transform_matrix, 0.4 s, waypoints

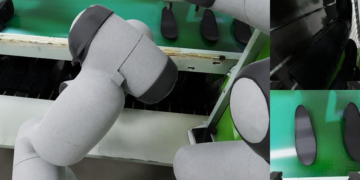R 490 -165 474, 30 -4 -95, -14 -99 0, 78. L 462 106 71, 58 -49 -65, 49 -42 76, 76. Camera -182 11 841, 64 -2 -77, -1 -100 2
right matrix: 0.943 -0.142 0.300 0.490 -0.134 -0.990 -0.045 -0.165 0.303 0.002 -0.953 0.474; gripper: 0.078
left matrix: 0.650 0.490 0.581 0.462 0.760 -0.423 -0.493 0.106 0.004 0.762 -0.648 0.071; gripper: 0.076

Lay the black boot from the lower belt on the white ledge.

right matrix: 0.943 -0.142 0.301 0.490 -0.135 -0.990 -0.045 -0.165 0.304 0.002 -0.953 0.474
left matrix: 0.636 0.588 0.500 0.468 0.771 -0.481 -0.417 0.099 -0.004 0.651 -0.759 0.055; gripper: 0.078
